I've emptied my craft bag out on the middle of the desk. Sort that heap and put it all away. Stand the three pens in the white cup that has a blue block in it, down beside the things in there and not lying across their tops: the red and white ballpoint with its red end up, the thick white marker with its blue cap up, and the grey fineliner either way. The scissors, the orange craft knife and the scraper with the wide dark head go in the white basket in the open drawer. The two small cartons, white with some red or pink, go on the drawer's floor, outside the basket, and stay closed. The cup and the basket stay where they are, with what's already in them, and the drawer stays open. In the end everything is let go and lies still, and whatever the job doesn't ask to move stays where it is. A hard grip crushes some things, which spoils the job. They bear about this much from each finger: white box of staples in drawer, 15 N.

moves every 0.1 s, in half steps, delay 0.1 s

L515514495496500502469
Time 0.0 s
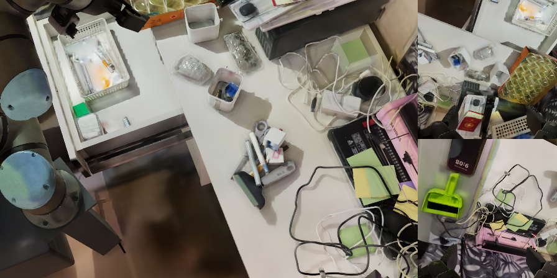C571 R582739258535588532435498576087 L463735399538586534434500575088

L528530490493498503469
L553556480487496506470
L569568473481494507485
L588586466476494511500
L595594463475494510500
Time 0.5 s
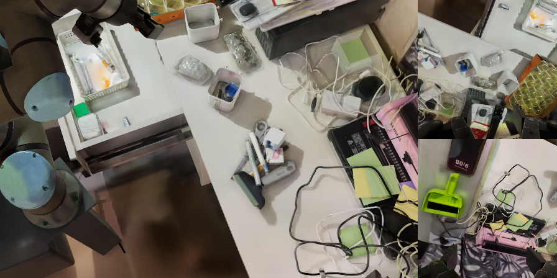C571 R582739258535588532435498576087 L475747394533591525431505572057

L600602462475494513500
L599600464475494513500
L600600462475492513500
L602596463475492510500
L602598463475492513500
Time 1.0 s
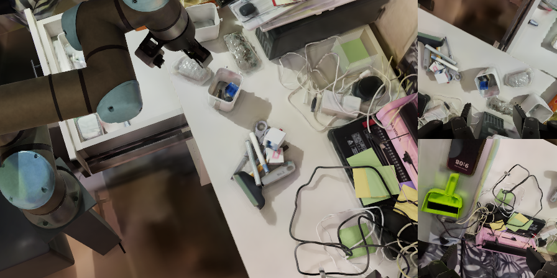C571 R582739258535588532435498576087 L498771386522597507426512567057

L602598463475494513500
L600598462477492514500
L600598462475492513500
L600598462476492515500
L602598463476494515500
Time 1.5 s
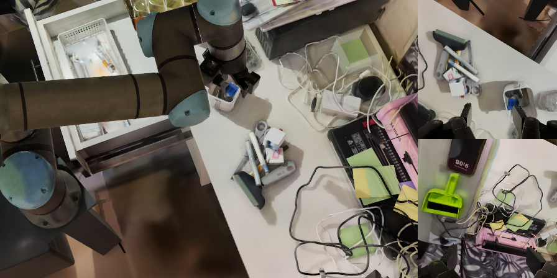C571 R582739258535588532435498576087 L520794377511599488421516559057

L603598462476492515500
L600598462477492514500
L592596464480492513500
L584592466482494513500
L550580470488496507500
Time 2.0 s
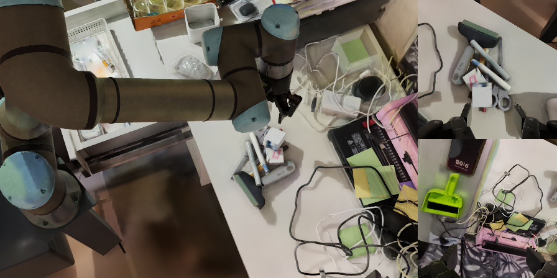C571 R582739258535588532435498576087 L542816369501596472416516552057

L522570476495500504500
L501540487
L502518494
hold
hold
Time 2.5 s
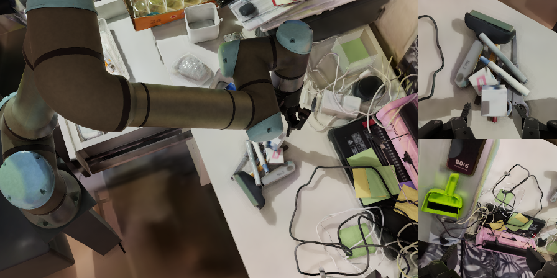C571 R582739258535588532435498576087 L545825366499595470416516551057

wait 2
L499522497
L497542493500500504500
L497552491
L497544491
L499536490
L498534489
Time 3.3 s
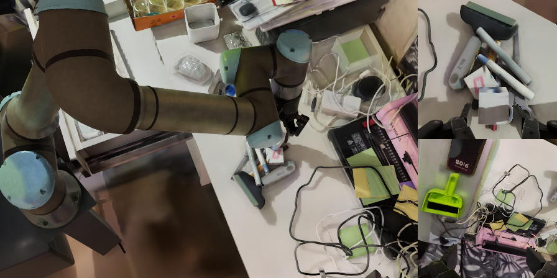C571 R582739258535588532435498576087 L544834364498595470415514551057

L499520494
L499508497
hold
hold
L500500500502500501486
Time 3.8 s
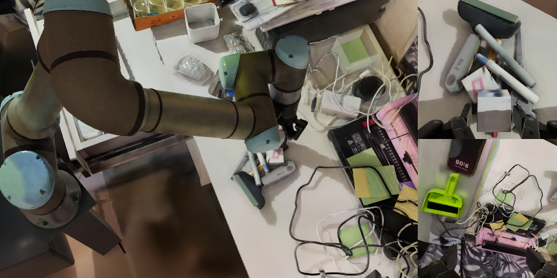C571 R582739258535588532435498576087 L544836363498595470415514551057

L500500500502500501486
L500500500500500500487
hold
hold
hold
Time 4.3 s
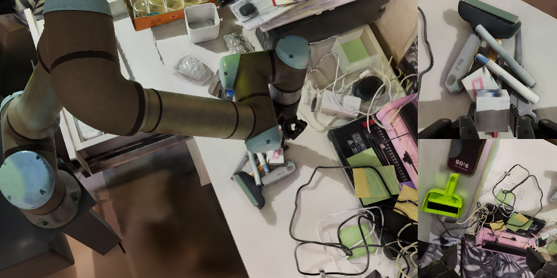C571 R582739258535588532435498576087 L544836363498595470415514551043

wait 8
L500502500500500500508
L500500500500500500508
L500500500500500500508
hold
hold
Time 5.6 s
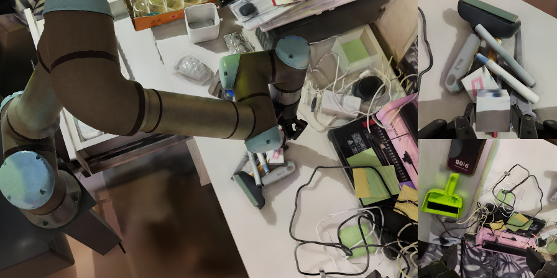C571 R582739258535588532435498576087 L544836363498595470415514551051

hold
hold
hold
hold
hold
hold
hold
hold
hold
L500500500500500500491
L500500500500500500491
L500500500500500500491
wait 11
L498470506
L497440512
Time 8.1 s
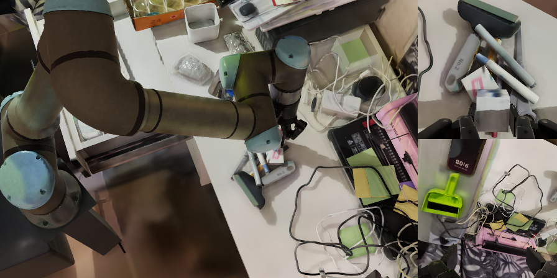C571 R582739258535588532435498576087 L544836363497595470415514551043

L455432519503504499500
L412450519507508497500
L368476517509512497500
L360490515510512495500
L353498515510514495500
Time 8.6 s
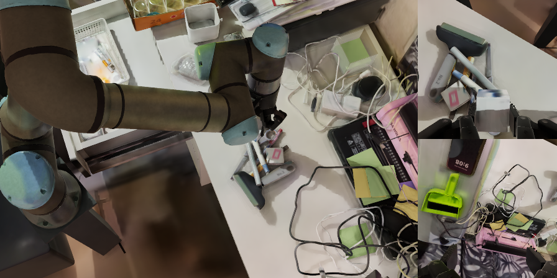C571 R582739258535588532435498576087 L523825367497597475419512557043

L356498517510514495500
L358498528510514495500
L361500539510514495500
L367500562512514493500
L373500576512514496500
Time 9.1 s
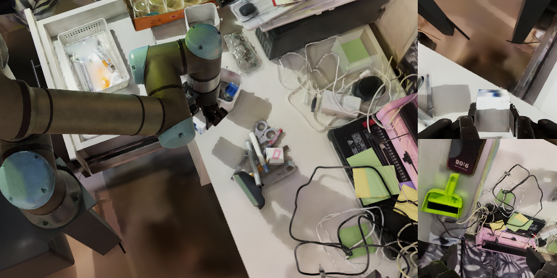C571 R582739258535588532435498576087 L490825374498599483426510567043

L387498594512514496500
L397498605511514498500
L410502618509514497500
L420502625511514498500
L431510627511514498500
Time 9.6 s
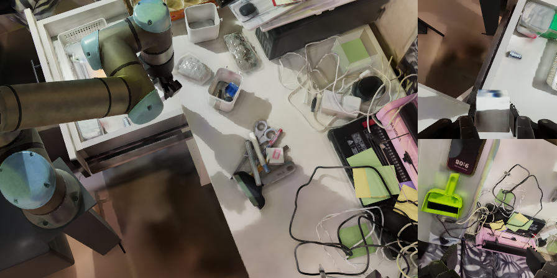C571 R582739258535588532435498576087 L467825399499600492435506575043

L436518625511512498500
L442542613508510498500
L450560601508510498500
L465584570506508499500
L479598548504506498500
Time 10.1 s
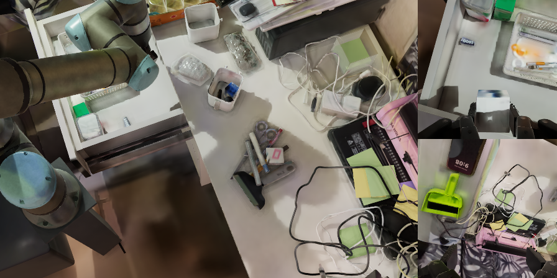C571 R582739258535588532435498576087 L454836423500600499441501581043

L490608520
L495608508
L500606500
L500604500
L500590500
